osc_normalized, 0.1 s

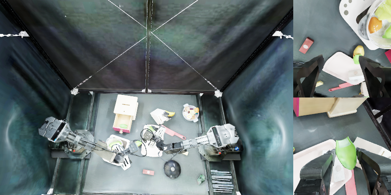R 88 -31 135, 69 42 -59, 72 -50 48, 35. L -91 119 150, 11 -27 -96, 85 52 -5, 61. Camera -203 10 1244, 43 -1 -90, 1 -100 1

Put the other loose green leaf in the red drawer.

[0.027, 0.061, 0.005, -0.030, 0.031, -0.019, 1.00, -0.015, -0.003, -0.019, 0.014, -0.015, -0.014, -0.77]
